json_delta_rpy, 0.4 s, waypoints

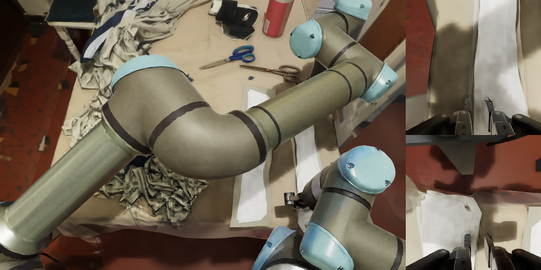R 218 -268 36, 7 -1 -100, 5 100 0, 20. L 520 -357 31, -22 1 -97, 2 100 0, 20. Camera 41 -2 751, 47 -3 -88, -3 -100 2

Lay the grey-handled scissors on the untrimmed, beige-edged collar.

{"right": {"position": {"x": -0.2, "y": -0.1, "z": 0.2}}, "left": {"position": {"x": 0.7, "y": -1.2, "z": 3.0}, "rotation": {"roll": -0.1, "pitch": -0.1, "yaw": 0.1}, "grip": 0.21}}
